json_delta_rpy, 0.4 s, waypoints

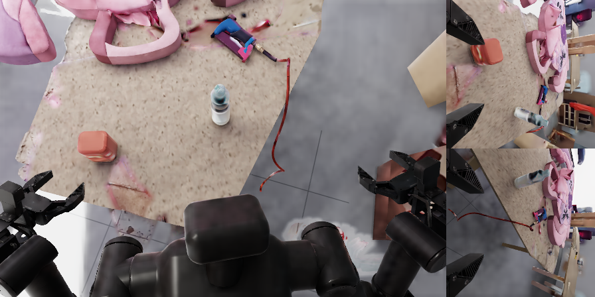R 267 -452 321, 76 27 -59, 35 -94 2, 103. L 281 431 310, 74 -35 -57, -41 -91 3, 103. Camera 46 -6 1209, 30 -2 -95, -7 -100 -1

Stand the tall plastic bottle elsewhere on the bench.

{"left": {"position": {"x": 109.7, "y": -77.5, "z": -17.3}, "rotation": {"roll": -8.6, "pitch": -6.1, "yaw": -6.0}}}
